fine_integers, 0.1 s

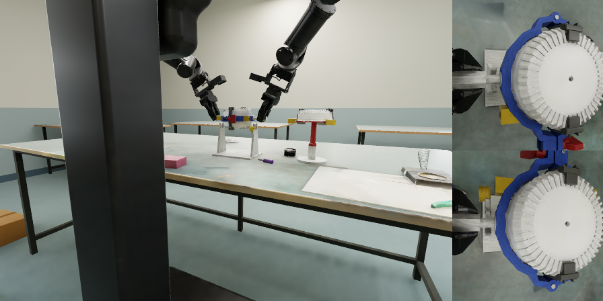R 495 -109 174, 1 42 -91, 100 -3 0, 21. L 502 134 176, -2 -45 -89, -100 3 0, 21. Camera -479 -451 212, 87 47 -18, 47 -88 0
49506,-10918,17404,-20104,-19590,-4399,2102,50227,13388,17579,19242,-19878,4559,2093

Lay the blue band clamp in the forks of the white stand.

49620,-10994,17335,-20087,-19601,-4404,0,50313,13305,17458,19239,-19879,4594,0
